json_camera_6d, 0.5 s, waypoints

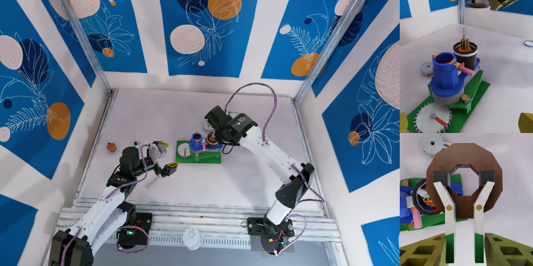R 112 16 880, 7 7 100, 98 16 -8, 25. L -122 92 880, 81 -30 50, 54 71 -45, 88. Camera 991, 3 -55 -84
{"right": {"position": [0.112, 0.016, 0.880], "rotation": [0.167, -0.984, 0.061, 0.984, 0.162, -0.079], "gripper": 0.025}, "left": {"position": [-0.122, 0.092, 0.880], "rotation": [0.225, -0.635, -0.739, 0.539, 0.713, -0.449], "gripper": 0.088}}

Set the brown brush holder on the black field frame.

{"right": {"position": [0.079, 0.016, 0.877], "rotation": [0.056, -0.997, 0.060, 0.998, 0.056, -0.004], "gripper": 0.014}, "left": {"position": [-0.122, 0.092, 0.880], "rotation": [0.226, -0.636, -0.738, 0.538, 0.713, -0.450], "gripper": 0.089}}
